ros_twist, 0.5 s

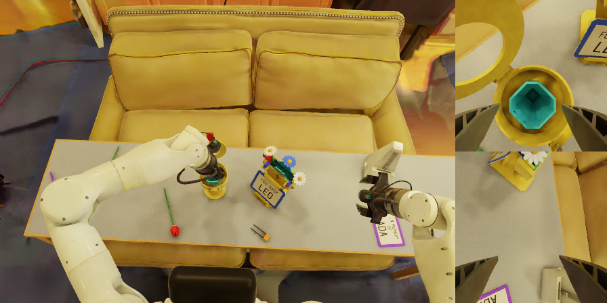R 386 -435 468, 46 21 -87, 89 -15 43, 65. L 484 48 392, 20 -17 -96, -62 -78 1, 70. Camera 12 -34 1450, 46 2 -89, 4 -100 -1

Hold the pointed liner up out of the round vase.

right_twist: {linear: {x: 0.000, y: 0.000, z: 0.000}, angular: {x: 0.00, y: 0.00, z: 0.00}}
right_gripper: {position: 0.066}
left_twist: {linear: {x: 0.000, y: -0.003, z: -0.071}, angular: {x: -0.02, y: 0.02, z: 0.00}}
left_gripper: {position: 0.070}
